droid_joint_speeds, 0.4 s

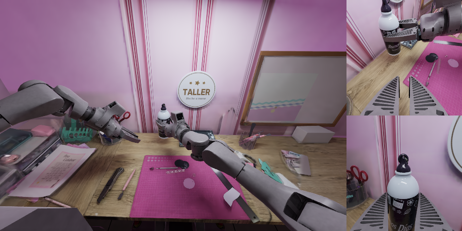R joints -63 -22 -45 -100 35 -20 -19, 439 86 157, 86 46 -21, 47 -88 0, 76. L joints 58 73 24 -113 -43 51 -46, 291 212 143, 36 -53 -77, -84 -55 -1, 25. Base. Camera -239 26 584, 86 1 -51, 1 -100 0

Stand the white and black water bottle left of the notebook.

[-0.02, 0.03, -0.06, 0.20, -0.08, 0.21, 0.07, 0.70, 0.00, 0.00, 0.00, 0.00, 0.00, 0.00, 0.00, 0.79, 0.000, 0.000, 0.000]
